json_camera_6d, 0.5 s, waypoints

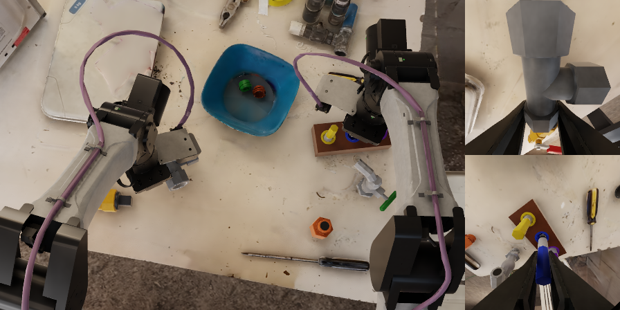R 229 -55 935, 1 22 97, 44 -88 20, 16. L -154 29 958, -2 28 96, 44 87 -24, 40. Camera 990, 0 -24 -97
{"right": {"position": [0.229, -0.055, 0.935], "rotation": [-0.897, -0.429, 0.110, 0.442, -0.875, 0.196], "gripper": 0.016}, "left": {"position": [-0.154, 0.029, 0.958], "rotation": [0.900, -0.415, 0.133, 0.435, 0.867, -0.242], "gripper": 0.040}}

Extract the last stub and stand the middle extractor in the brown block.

{"right": {"position": [0.228, -0.087, 0.877], "rotation": [-0.850, -0.515, 0.108, 0.521, -0.853, 0.038], "gripper": 0.000}, "left": {"position": [-0.149, 0.028, 0.945], "rotation": [0.868, -0.483, 0.116, 0.496, 0.830, -0.254], "gripper": 0.000}}
